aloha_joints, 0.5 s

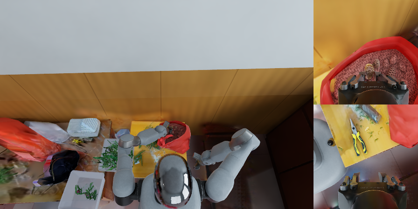R joints 20 48 -129 105 73 -14 11, 273 -259 118, 8 15 -98, 90 -43 0, 48. L joints 10 -77 70 -54 -86 20 -13, 629 -68 146, 50 -37 -79, -59 -81 1, 23. Camera -115 40 1658, 56 2 -83, -1 -100 -3
[0.168, -1.342, 1.229, -0.936, -1.495, 0.350, -0.233, 0.23, 0.352, 0.832, -2.247, 1.826, 1.282, -0.246, 0.187, 0.47]

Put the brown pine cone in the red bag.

[0.193, -1.402, 1.242, -0.810, -1.480, 0.326, -0.177, 0.00, 0.352, 0.832, -2.247, 1.826, 1.282, -0.246, 0.187, 0.47]
